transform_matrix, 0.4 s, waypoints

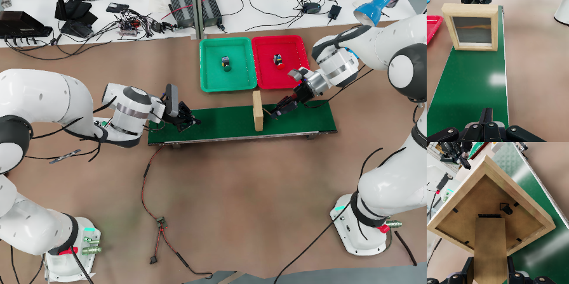R 395 -268 120, -33 83 -45, 71 -10 -70, 39. L 365 40 159, -1 -79 -61, -100 1 0, 0. Camera -191 1 1083, 45 -2 -89, -8 -100 -2
right matrix: 0.627 0.707 -0.329 0.395 0.546 -0.096 0.833 -0.268 0.557 -0.701 -0.446 0.120; gripper: 0.039
left matrix: -0.001 -1.000 -0.009 0.365 -0.611 0.008 -0.791 0.040 0.791 0.005 -0.611 0.159; gripper: 0.000

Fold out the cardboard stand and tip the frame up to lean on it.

right matrix: 0.629 0.702 -0.333 0.393 0.496 -0.033 0.868 -0.274 0.599 -0.711 -0.369 0.113; gripper: 0.006
